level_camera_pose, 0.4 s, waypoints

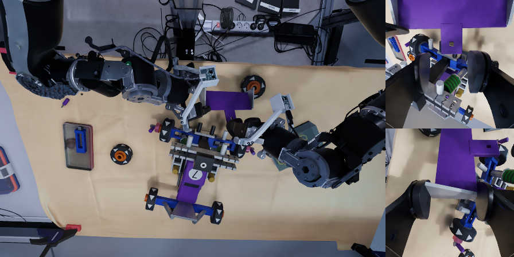R 15 501 -105, 60 73 -32, 18 -52 -84, 53. L 100 481 -162, -47 87 13, 87 49 -11, 44. Camera 679, -2 94 -34, 100 2 0
R504625224560573468518448416053 L525620210453587513587549489044

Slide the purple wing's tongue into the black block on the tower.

R504625224560573468518448416013 L530621210431571514572568513044
